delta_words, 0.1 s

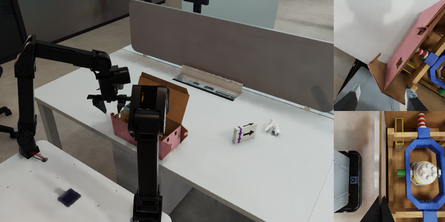R -105 742 919, -46 81 36, 61 -1 79, 3. L -224 718 1016, 1 99 17, 100 0 -9, 52. Camera 833, 0 57 82, 100 0 0

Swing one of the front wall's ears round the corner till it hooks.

R down 6 near 4 tipnear 1 close 3 L right 2 down 14 away 4 tipaway 1 cw 3 close 6
